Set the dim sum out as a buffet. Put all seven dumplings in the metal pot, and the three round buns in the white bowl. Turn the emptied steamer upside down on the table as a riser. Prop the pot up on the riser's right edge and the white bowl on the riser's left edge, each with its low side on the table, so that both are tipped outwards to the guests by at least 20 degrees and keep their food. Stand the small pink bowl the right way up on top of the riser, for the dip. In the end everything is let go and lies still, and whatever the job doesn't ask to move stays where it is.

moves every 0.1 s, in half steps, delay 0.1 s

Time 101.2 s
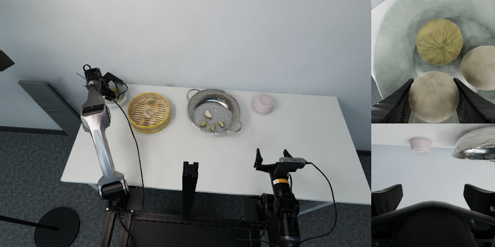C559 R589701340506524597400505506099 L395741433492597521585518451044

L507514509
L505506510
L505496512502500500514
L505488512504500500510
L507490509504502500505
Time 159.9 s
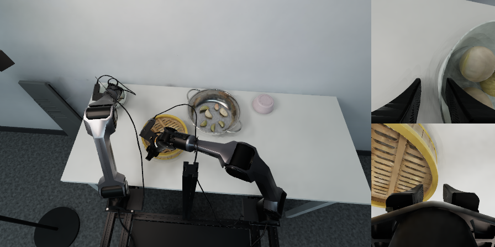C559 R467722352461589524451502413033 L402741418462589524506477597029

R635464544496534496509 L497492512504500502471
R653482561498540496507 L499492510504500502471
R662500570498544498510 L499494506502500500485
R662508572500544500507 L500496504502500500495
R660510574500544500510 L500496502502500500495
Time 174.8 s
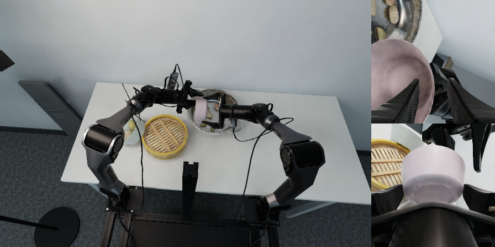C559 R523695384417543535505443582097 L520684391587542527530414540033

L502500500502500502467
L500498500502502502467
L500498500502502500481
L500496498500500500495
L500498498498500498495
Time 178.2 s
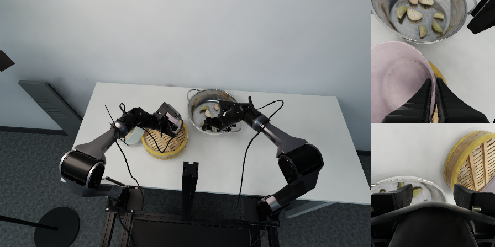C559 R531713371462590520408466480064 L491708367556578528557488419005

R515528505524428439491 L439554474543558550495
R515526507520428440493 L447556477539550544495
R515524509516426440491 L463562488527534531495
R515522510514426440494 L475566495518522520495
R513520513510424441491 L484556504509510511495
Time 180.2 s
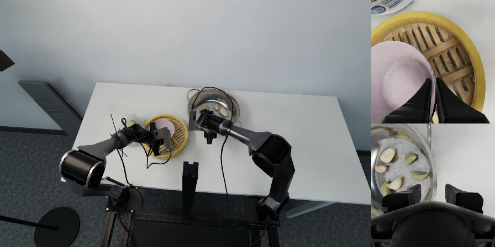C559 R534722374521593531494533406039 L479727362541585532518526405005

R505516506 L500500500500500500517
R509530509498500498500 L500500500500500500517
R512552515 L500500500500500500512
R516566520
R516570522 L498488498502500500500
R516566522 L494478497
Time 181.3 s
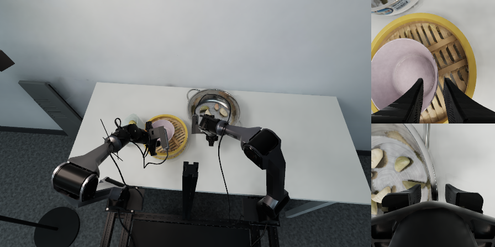C559 R538738379523593530495532405039 L475720359541585534521527406025

R502506500500502504461 L457436490500450484515
R502504500500502502478 L451438497504434476526
R500500502500500502495 L448440501503424470520
R500500500500498502495 L448444499504420461528
R500502500500498502495 L446446502506420459519
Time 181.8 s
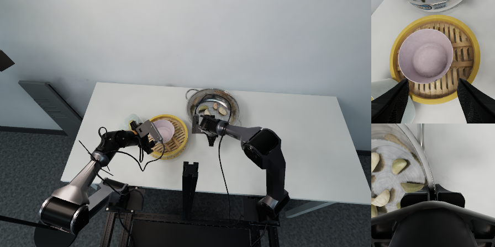C559 R538739379522593530493533406006 L466707358536578551559523423063

R498488502 L450448503508426457524
R494472505502500504495 L452450503508430457517
R496458502 L462460504506446465514
R494444503 L470470503505460473507
R494444505 L482484504505478485500
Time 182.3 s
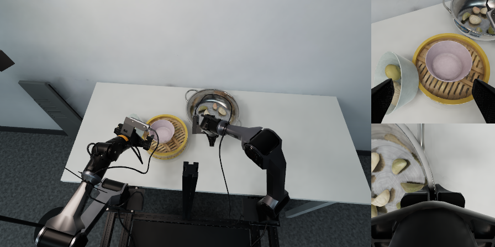C559 R538739378522593529495531405006 L458698358527567569591504460096

R493446509506502503495 L490490503505488493500
R489452513509502505495 L494492503504494498500
R488456517511502505495 L494492503
R486458518511502507495 L498494502
R484458520511504507495 L500492500
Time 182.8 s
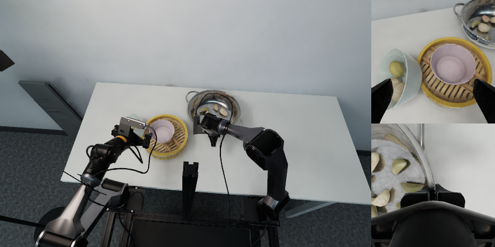C559 R540737377524593526497528404006 L456697358525566571594500467098

R484460520511504509495 L500494500
R484460518511504509495 L498496502
R488468515511502507495
R491478511507502505495
R497490506
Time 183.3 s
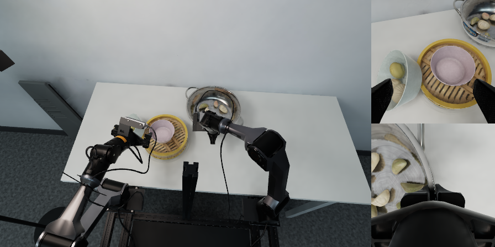C559 R538732379522593529494531405006 L456696358525565572594500467098

hold
hold
hold
R497496488500500502495
R494492477501500506495
R485484453501500514495
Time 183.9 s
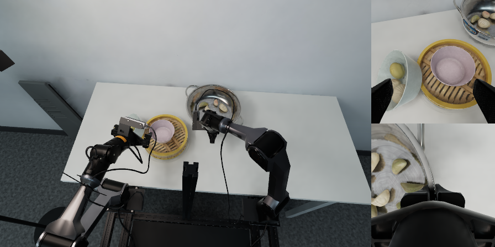C559 R538731379521593530493532406006 L456696358525565572594500467098

R477478434502498520495
R465476413503498530495
R455476400504496536495
R455482392502498542495
R454490388500498542495
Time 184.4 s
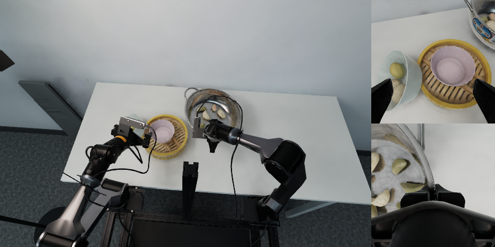C559 R534724363506594533488534407006 L456696358525565572594500467098

R455502396500498540495
R456512404500498538495
R456522426499498528495
R456530446498496522495
R461530472499496512495
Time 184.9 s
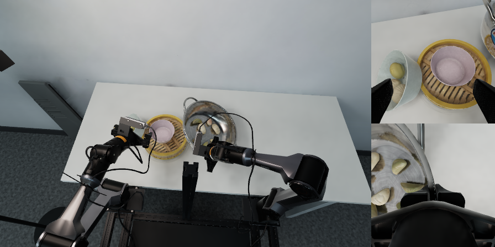C559 R527725343485593534478530407006 L456696358525565572594500467098

R465530490501494506495
R476528498502492502495
R484530500502492500495
R488522501502490500495
R492518499502490500495
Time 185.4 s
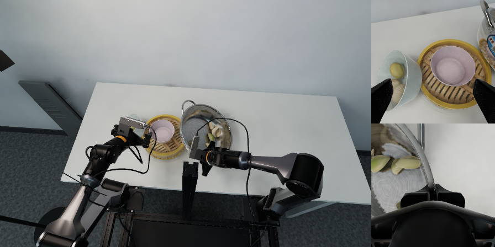C559 R522728342480592535474529408006 L456696358525565572594500467098

R494516499500490498495
R496516498500490496495
R498516496500490496495
R498514496500490496495
R498514496500490496495
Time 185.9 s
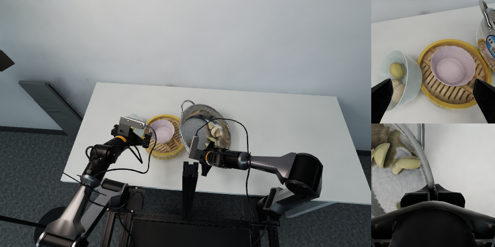C559 R521728342479591535474529408006 L456696358525565572594500467098

R498512496500492498495
R498510496
R500506498
hold
hold
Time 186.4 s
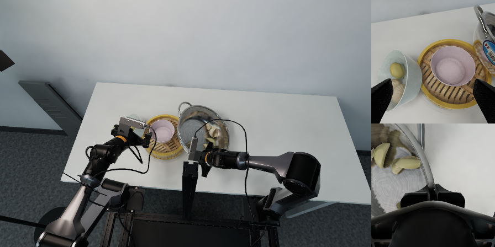C559 R521730341478592534478529407006 L456696358525565572594500467098

hold
R500504500
R500508500
R500506500500502500525
R500504502500502500525
R504504500500502498517
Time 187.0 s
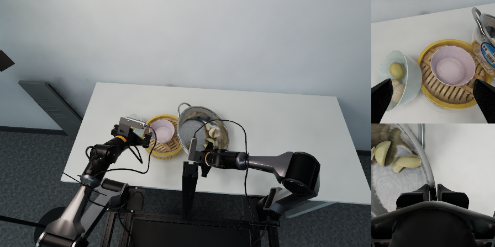C559 R520730342477591534480530407020 L456696358525565572594500467098

R510508497498504496500
R514510495496506496500
R514510495496508496500
R512510495496506496500
R511496493498506496500
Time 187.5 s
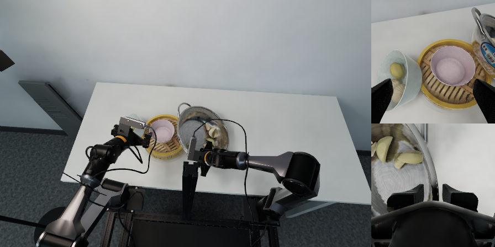C559 R519729342476590535480531407029 L456696358525565572594500467098

R511482493498504498500
R513462487
R512448481
R515436474
R519432472
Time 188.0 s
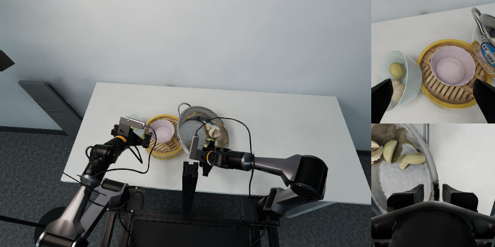C559 R521723340477591535478531407029 L456696358525565572594500467098

R536434482501514506508
R554440492501526510508
R579446510502546522517
R603454522503560530514
R620460532508572535522
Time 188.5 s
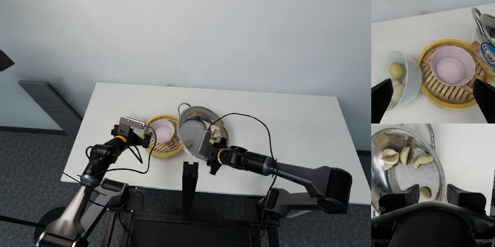C559 R530709339474587541461530413047 L456696358525565572594500467098

R626460537510576539516
R630460535514578543522
R630460533517576547516
R621462528519568546520
R611462527521562544514
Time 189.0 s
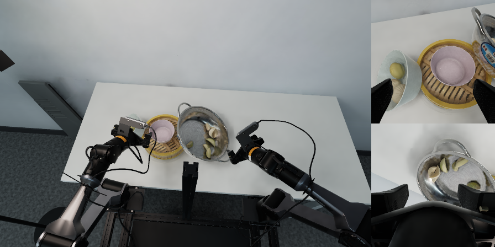C559 R557699346478574563415517451083 L456696358525565572594500467098

R582474518516544535512
R558482512511530527506
R527492505508514515500
R506498503505506508500
hold
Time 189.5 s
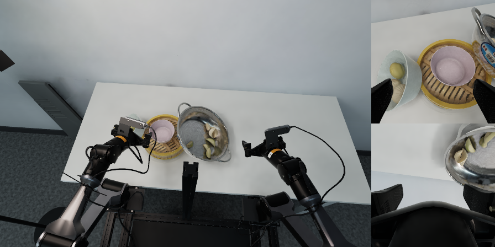C559 R572695348484564575403501478098 L456696358525565572594500467098

hold
hold
hold
hold
hold
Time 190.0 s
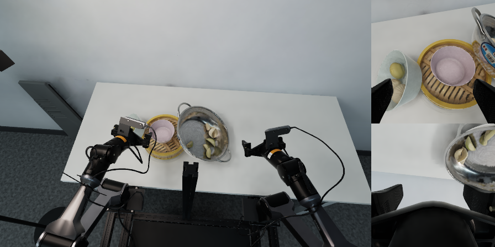C559 R572695349484563576402500479098 L456696358525565572594500467098

hold
hold
hold
hold
hold
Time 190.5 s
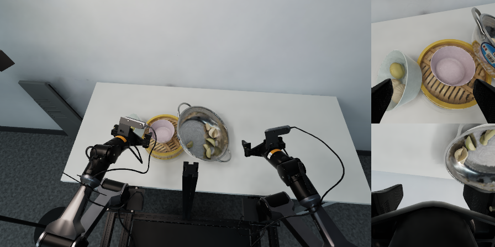C559 R572695349484563576402500479098 L456696358525565572594500467098

hold
hold
hold
hold
hold
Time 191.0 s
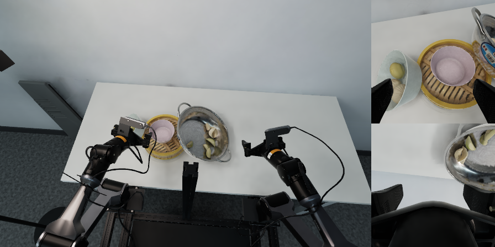C559 R572695349484563576402500479098 L456696358525565572594500467098

hold
hold
hold
hold
hold
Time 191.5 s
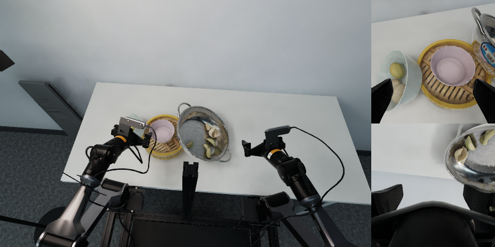C559 R572695349484563576402500479098 L456696358525565572594500467098

done
